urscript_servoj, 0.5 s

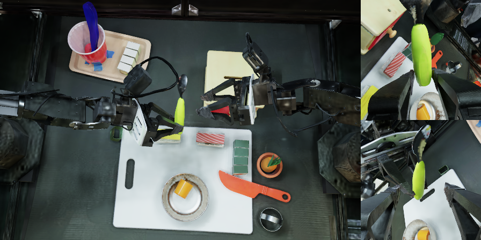R joints -22 -17 49 -56 -26 93, 73 -51 237, -3 96 -29, 71 -19 -68, 54. L joints 5 -7 40 -9 -7 -37, 36 5 194, 7 -89 -45, -68 -38 63, 21. Camera -143 -11 924, 25 1 -97, 4 -100 0
servoj([-0.3865, -0.3043, 0.8552, -0.9793, -0.4523, 1.6175]) # right
rq_move(33) # right
servoj([0.0822, -0.1161, 0.6924, -0.1573, -0.1256, -0.6371]) # left
rq_move(170) # left

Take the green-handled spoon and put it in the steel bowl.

servoj([-0.3811, -0.3076, 0.8455, -0.9659, -0.4493, 1.6065]) # right
rq_move(38) # right
servoj([0.0853, -0.1133, 0.6865, -0.1640, -0.1372, -0.6274]) # left
rq_move(255) # left
